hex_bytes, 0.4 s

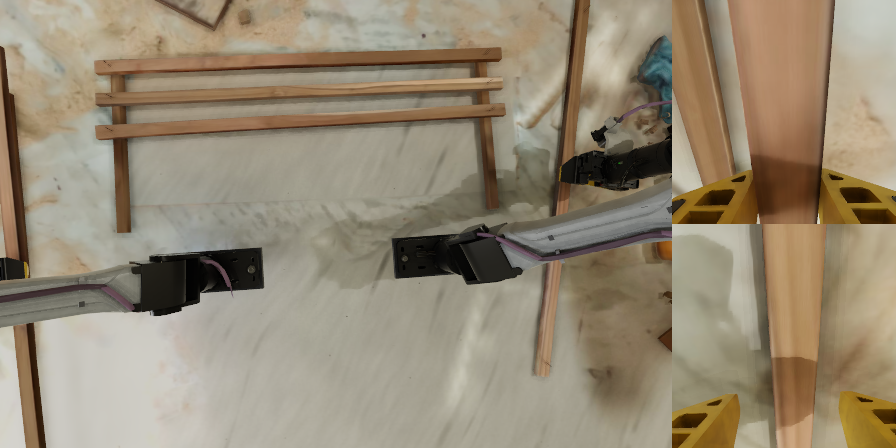R 575 626 128, -2 100 -1, 99 1 -13, 52. L -643 601 -78, 5 100 0, 99 -5 12, 28. Camera 674, 3 100 4, 100 -3 0

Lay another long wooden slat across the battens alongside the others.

807801803800800800719805801810800800800FFF
